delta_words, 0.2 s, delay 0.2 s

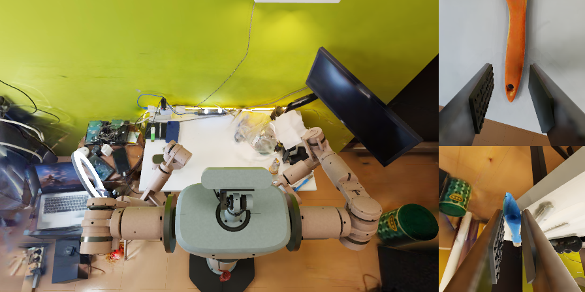R 412 1270 424, 55 75 36, -56 2 83, 14. L -256 1250 521, -21 97 7, 97 20 15, 33. Camera 1291, 2 88 47, 100 -2 0

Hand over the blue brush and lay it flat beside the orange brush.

R left 30 up 51 away 9 tipnear 1 cw 19 tipleft 1 close 14 L right 15 up 1 away 12 tipnear 4 ccw 15 tipright 4 open 11
